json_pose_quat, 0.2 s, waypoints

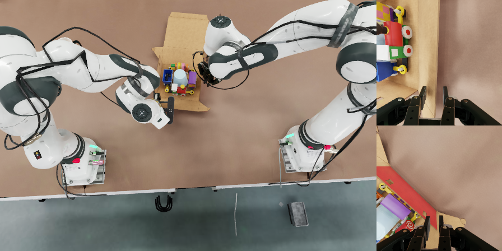R 275 -90 134, -13 8 -99, -77 -63 5, 19. L 207 152 42, 44 -6 -90, -88 15 -44, 33. Camera -255 16 1139, 31 0 -95, -6 -100 -1
{"right": {"position": [0.275, -0.090, 0.134], "rotation": [0.007, -0.901, 0.428, 0.073], "gripper": 0.019}, "left": {"position": [0.207, 0.152, 0.042], "rotation": [0.152, -0.630, 0.743, -0.169], "gripper": 0.033}}

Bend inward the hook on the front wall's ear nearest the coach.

{"right": {"position": [0.254, -0.109, 0.130], "rotation": [0.003, -0.879, 0.477, 0.030], "gripper": 0.020}, "left": {"position": [0.207, 0.155, 0.044], "rotation": [0.145, -0.624, 0.748, -0.174]}}
